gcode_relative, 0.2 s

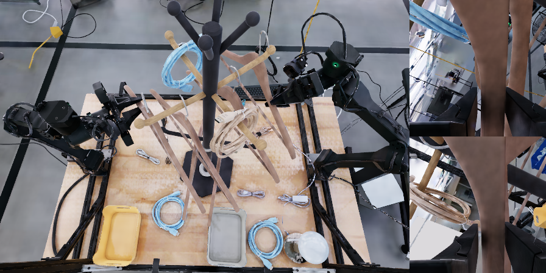R 42 -156 482, -47 88 0, 41 22 -89, 19. L 44 188 462, 51 -86 0, -41 -24 -88, 19. Camera -308 11 1026, 42 1 -91, 2 -100 0

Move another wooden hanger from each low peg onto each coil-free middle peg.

T1 G91 G1 X-6.3 Y7.2 Z-5.8 A0.1 B0.0 C2.1 S0.0
T2 G91 G1 X-6.8 Y-7.2 Z5.1 A0.2 B-0.1 C0.9 S0.5
